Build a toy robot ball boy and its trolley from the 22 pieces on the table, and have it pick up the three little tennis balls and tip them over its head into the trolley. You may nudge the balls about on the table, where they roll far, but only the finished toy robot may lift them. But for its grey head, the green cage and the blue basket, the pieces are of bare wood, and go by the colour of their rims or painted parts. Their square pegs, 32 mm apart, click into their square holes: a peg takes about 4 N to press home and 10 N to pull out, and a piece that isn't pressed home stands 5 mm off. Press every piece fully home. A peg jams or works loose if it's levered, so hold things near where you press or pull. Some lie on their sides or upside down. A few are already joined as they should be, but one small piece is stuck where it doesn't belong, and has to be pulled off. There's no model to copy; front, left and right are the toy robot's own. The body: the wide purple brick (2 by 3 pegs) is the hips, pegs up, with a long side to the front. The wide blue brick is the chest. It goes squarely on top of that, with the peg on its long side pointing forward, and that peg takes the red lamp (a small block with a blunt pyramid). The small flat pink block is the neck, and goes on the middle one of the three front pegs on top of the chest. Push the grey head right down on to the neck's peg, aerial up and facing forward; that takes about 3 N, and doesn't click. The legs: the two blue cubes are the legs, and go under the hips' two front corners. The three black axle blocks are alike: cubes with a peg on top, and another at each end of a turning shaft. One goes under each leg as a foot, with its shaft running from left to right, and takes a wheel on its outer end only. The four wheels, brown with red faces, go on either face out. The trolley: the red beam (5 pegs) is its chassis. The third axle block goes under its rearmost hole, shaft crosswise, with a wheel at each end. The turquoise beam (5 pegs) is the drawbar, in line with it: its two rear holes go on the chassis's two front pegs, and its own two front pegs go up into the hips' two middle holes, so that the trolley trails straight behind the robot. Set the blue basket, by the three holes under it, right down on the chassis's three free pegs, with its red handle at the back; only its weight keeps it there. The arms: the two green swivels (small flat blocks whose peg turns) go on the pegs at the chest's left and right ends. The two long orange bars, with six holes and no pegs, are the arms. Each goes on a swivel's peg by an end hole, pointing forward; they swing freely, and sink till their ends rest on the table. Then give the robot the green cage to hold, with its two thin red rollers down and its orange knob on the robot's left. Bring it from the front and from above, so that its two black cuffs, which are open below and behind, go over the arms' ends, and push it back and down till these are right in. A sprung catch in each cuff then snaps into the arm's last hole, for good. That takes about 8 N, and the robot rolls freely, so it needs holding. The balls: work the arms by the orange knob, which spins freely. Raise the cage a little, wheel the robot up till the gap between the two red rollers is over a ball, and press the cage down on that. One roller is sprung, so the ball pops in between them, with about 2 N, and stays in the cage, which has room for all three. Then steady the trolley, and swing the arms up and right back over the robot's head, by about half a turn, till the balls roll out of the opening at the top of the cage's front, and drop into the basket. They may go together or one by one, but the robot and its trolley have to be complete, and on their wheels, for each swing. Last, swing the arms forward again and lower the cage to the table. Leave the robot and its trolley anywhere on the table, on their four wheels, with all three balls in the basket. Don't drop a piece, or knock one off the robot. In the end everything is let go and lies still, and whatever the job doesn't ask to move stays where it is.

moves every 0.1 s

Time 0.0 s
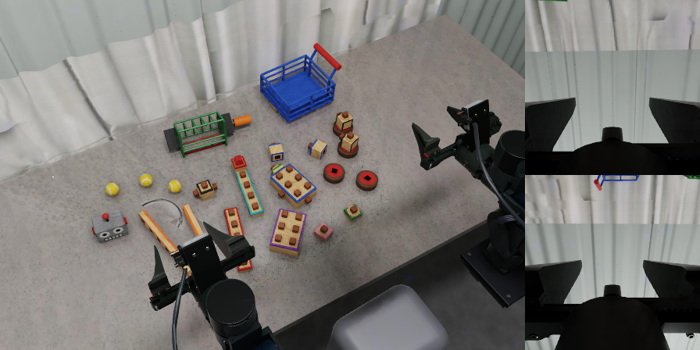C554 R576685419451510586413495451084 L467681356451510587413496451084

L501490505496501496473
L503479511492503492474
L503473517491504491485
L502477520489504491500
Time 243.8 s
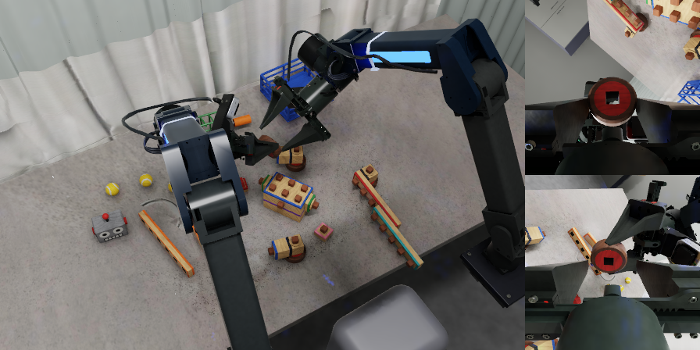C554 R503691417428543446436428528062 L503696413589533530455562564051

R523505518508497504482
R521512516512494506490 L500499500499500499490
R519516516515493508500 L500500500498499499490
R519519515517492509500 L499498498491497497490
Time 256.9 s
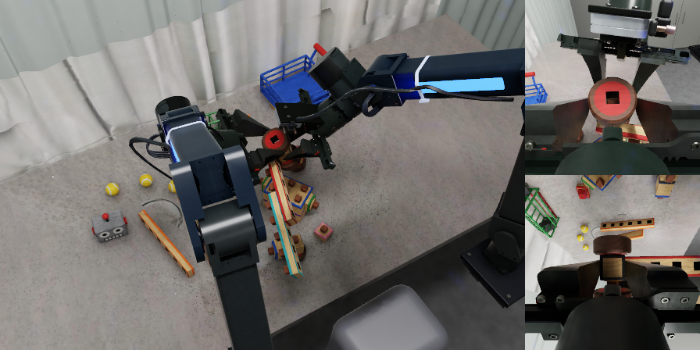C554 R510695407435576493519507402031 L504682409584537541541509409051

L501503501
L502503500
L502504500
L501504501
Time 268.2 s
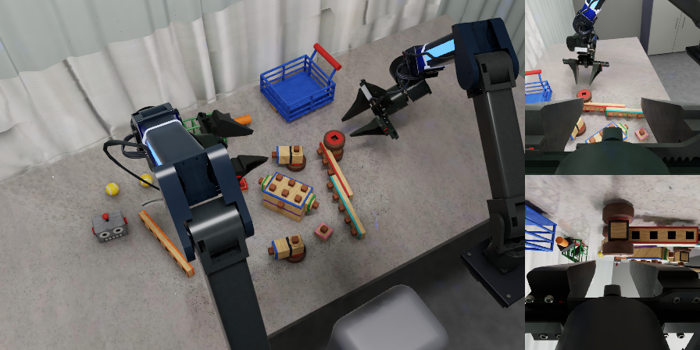C554 R550732457417549474533504406045 L496680406584534542542509410065

R500447495497500498500
R498450491496500497500
R493463483493500493500
R489475478491500490500
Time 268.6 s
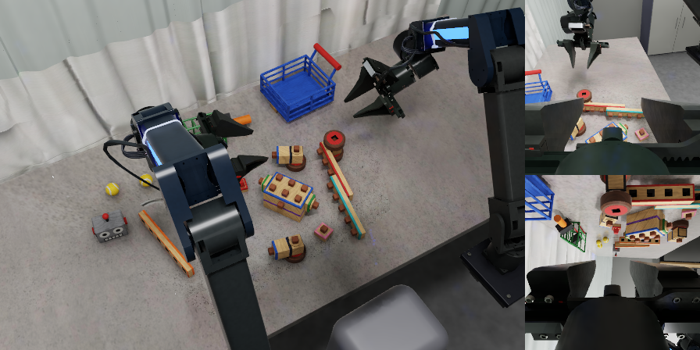C554 R549715453420552471533499406045 L496680406584534542542509410065

R486489473490501486500
R483496470489501483500
R483500470490503482500
R485501471491504481500
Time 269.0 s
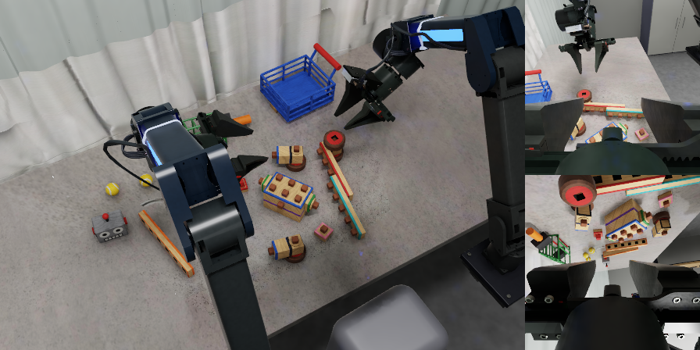C554 R542713441432564464531481407045 L496680406584534542542509410065

R487501472493506480500
R488501471494507480500
R489500471495509481500
R491500472496510481500
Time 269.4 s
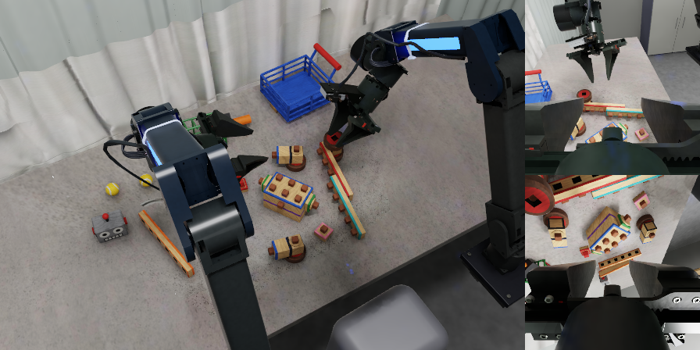C554 R538713428448577463518467407045 L496680406584534542542509410065

R492499473499511481500
R494499474500512481500
R495499475502514483500
R496499476503515484500
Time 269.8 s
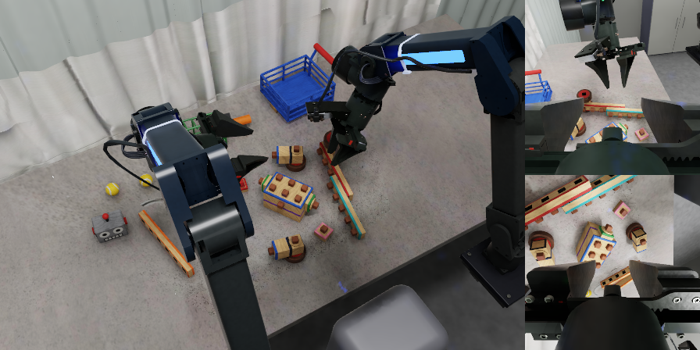C554 R536713416464588469497465406045 L496680406584534542542509410065

R497497477505516485500
R498496478506517487500
R499496480508518489500
R499495482509519490500
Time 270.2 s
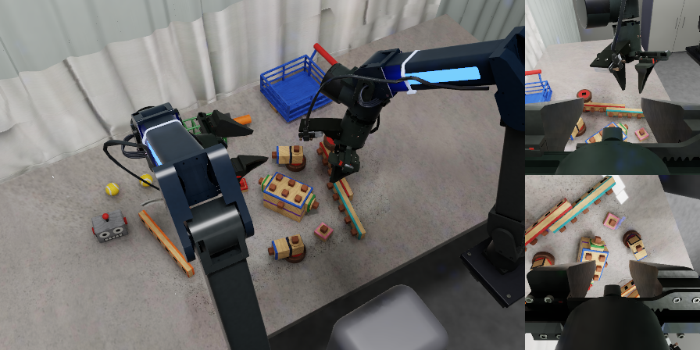C554 R536712405475595481474475407045 L496680406584534542542509410065

R500494483510520492500
R501494484510520494500
R502493486511521497500
R501492488512521499500
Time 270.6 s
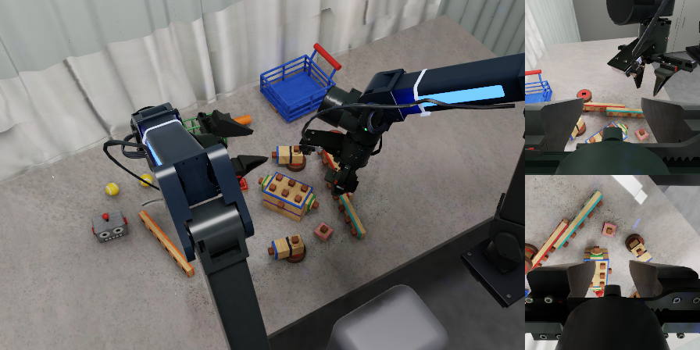C554 R537711396482598498452489413045 L496680406584534542542509410065

R499496491511520502500
R498500493510519503500
R495514497508515503500
R492526502507511504500
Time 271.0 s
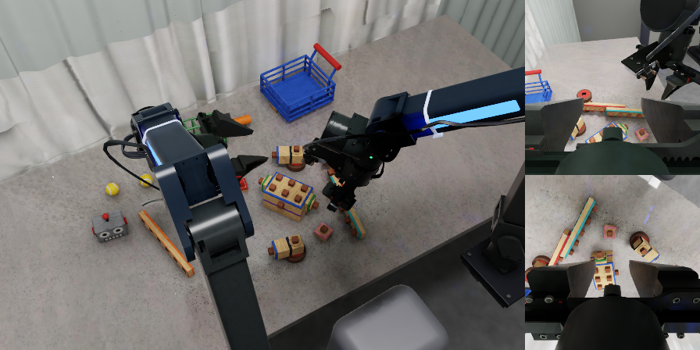C554 R537715392482598510437497422045 L496680406584534542542509410065

R493533504505507503500
R492533506504504503500
R492531506503502504500
R494529505503501504500
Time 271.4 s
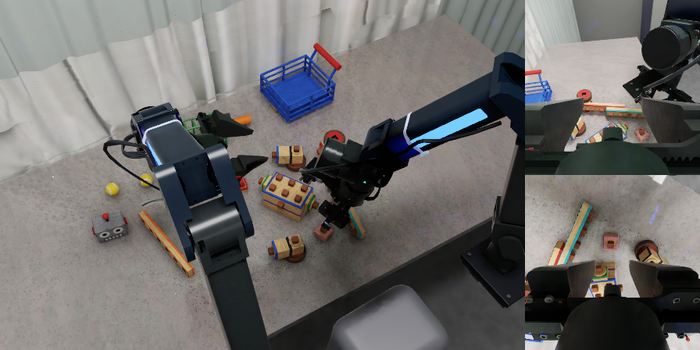C554 R536730391483598513434498425045 L496680406584534542542509410065

R495526505503501503500
R496522505503500503500
R496516505503500503500
R496512506502501503500
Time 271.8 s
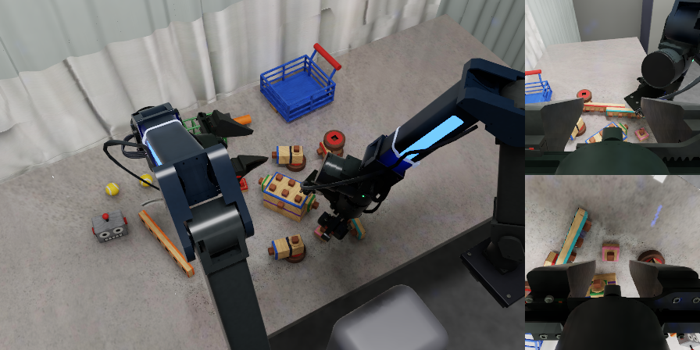C554 R537739391482597513434498425045 L496680406584534542542509410065

R495510506502501502500
R496509505
R496506504
R496505504
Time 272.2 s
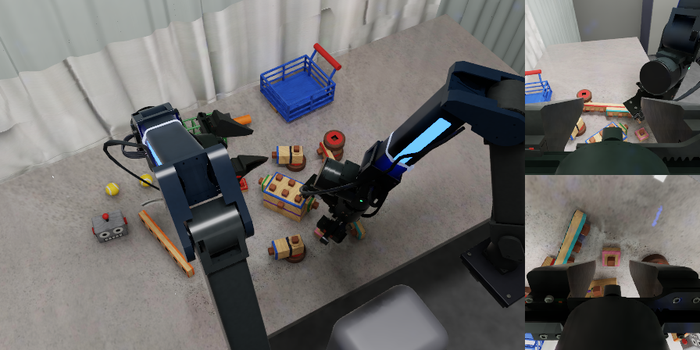C554 R536743392482597513434498425045 L496680406584534542542509410065

R496505504
R497506504
R497505504
R497502504
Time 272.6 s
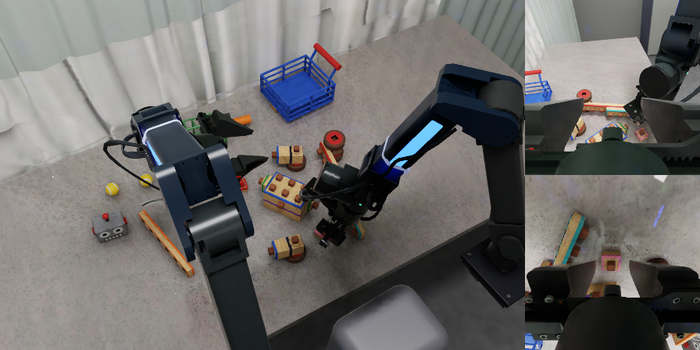C554 R536746392482597513434498425045 L496680406584534542542509410065

R497499504
R497498504
R497498504
R497498504
R497498504
R498498503
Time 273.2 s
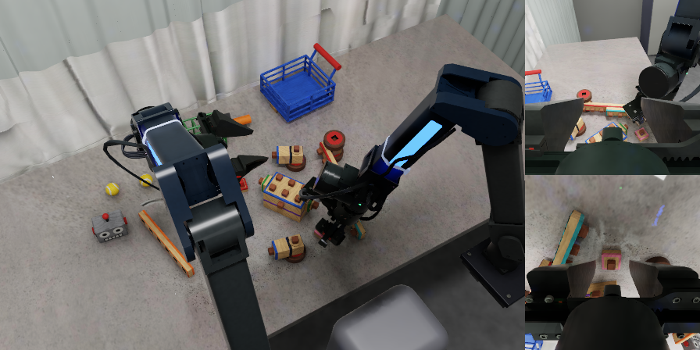C554 R536746392481597514434498425045 L496680406584534542542509410065

R499499502
R499499502
hold
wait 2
R498506501
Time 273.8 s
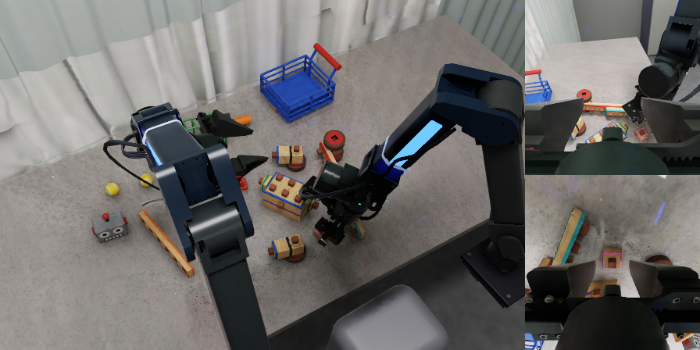C554 R536746393480597515434498425045 L496680406584534542542509410065

R496511502500499501500
R497510502
R498509502
R498509501
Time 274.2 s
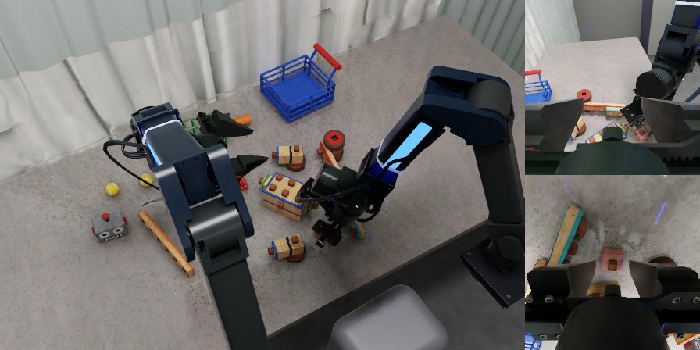C554 R535750394480597515434498425045 L496680406584534542542509410065

R498509500
R497508500
R498506499
R499506499
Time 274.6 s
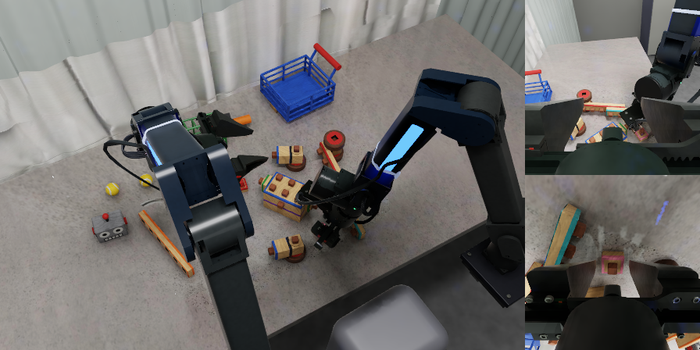C554 R534752394480597516434498425045 L496680406584534542542509410065

R499507499
R499507499
R499504499
R500502499
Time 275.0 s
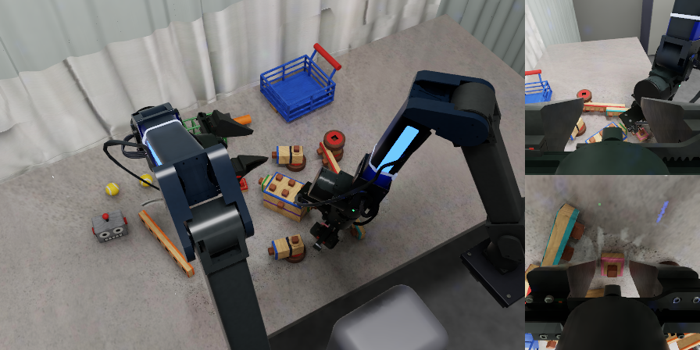C554 R534753395479597516434498425045 L496680406584534542542509410065

R500502499499500500460
R501502498499500500460
R501502498499500500469
R501502498499500499470
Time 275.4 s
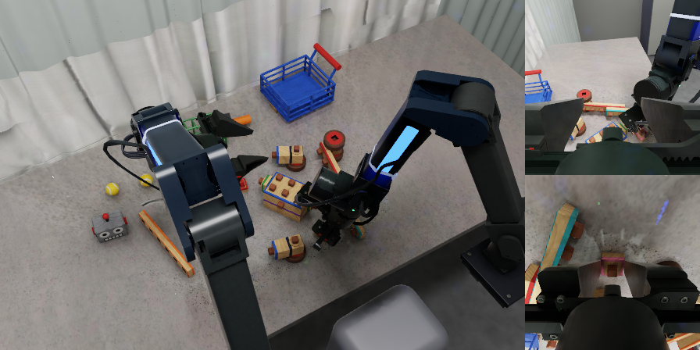C554 R534754395479597516434498425030 L496680406584534542542509410065

R501501499500500499470
R501501499500500499470
R501501499
R501501498
hold
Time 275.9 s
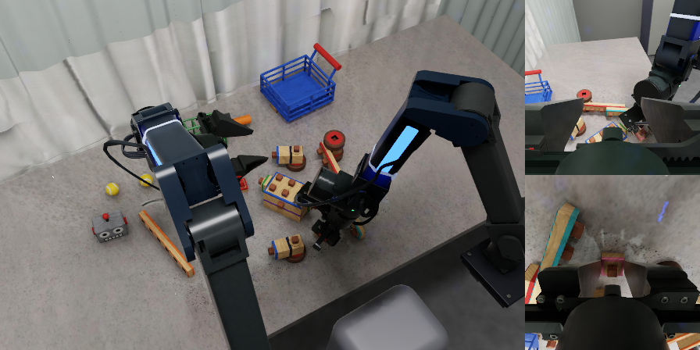C554 R534754395480597516434498425030 L496680406584534542542509410065

hold
hold
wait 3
R499488500 L495496499500499503500
R497476500 L490492497500498506500
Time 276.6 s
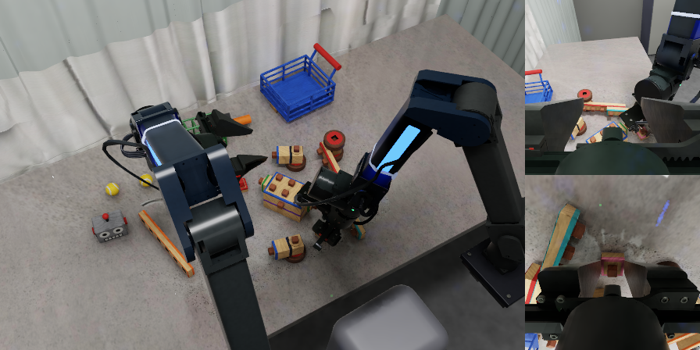C554 R534751394480597515434499425030 L495679406583535543542509410065

R488467502500499500490 L487490495499498507500
R482466504 L487490494499498507500
R486475503500499500490 L491495494499498506500
R484478503499499500490 L492495494499498506500
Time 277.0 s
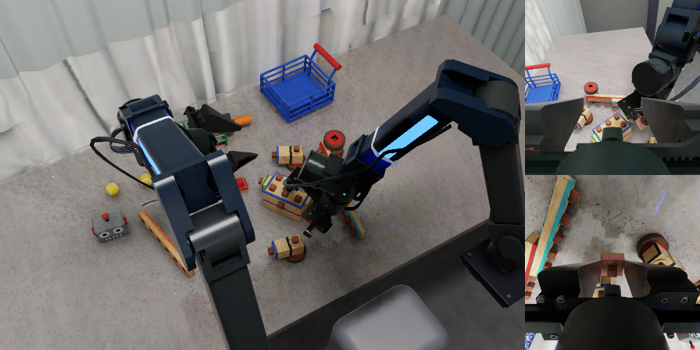C554 R527741396479597515436498424030 L491676404579541545544513411065

R478477505499498499490 L491495495499498506500
R474476505 L490495494498498505500
R473482504500497499490 L490495494498497506500
R471487504500496499490 L490495493498497506500
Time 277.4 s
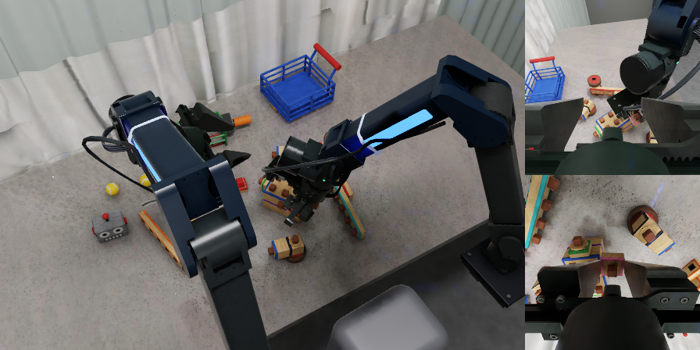C554 R516733398479597514438498422030 L487673403575547547546514412065

R472489504500497500490 L491495494499498506500
R470494504500497500490 L490497493498498506500
R467499504500496499490 L490498493498497506500
R470500503500496499490 L490499493499497506500
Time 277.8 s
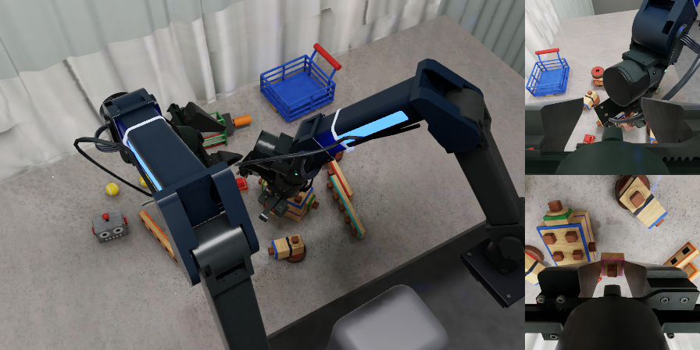C554 R504732400478597513441498419030 L484671400571552549548516414065

R472505502500497500490 L490501493499497506500
R470511502501497500490 L489503493498497507500
R475511501501497500490 L490503494498498506500
R478516500500497500490 L490504493498497506500
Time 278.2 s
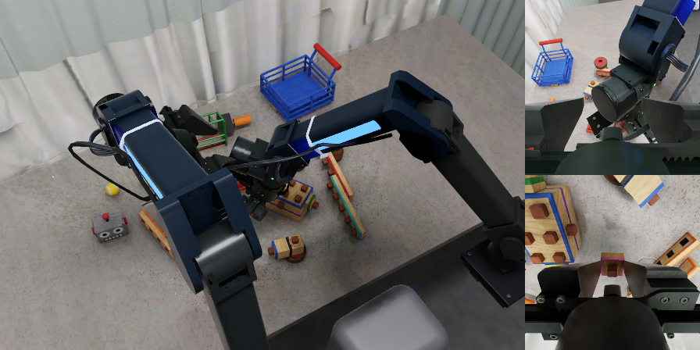C554 R493737400478597513444498417030 L481672398566557550549518415065

R478521501500497500490 L489505492498497506500
R483518501 L490504494499497506500
R488516500 L489506494499497506500
R490515501 L489507493498497506500
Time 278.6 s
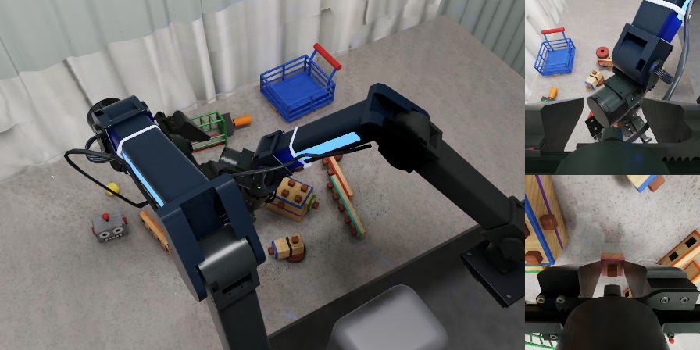C554 R488745400478597512446498416030 L478673395561561551551519416065

R492515501501499501490 L490506494498498506500
R494512501 L490506494499498506500
R494508501 L490507493499497506500
R495507502 L490506494499497506500
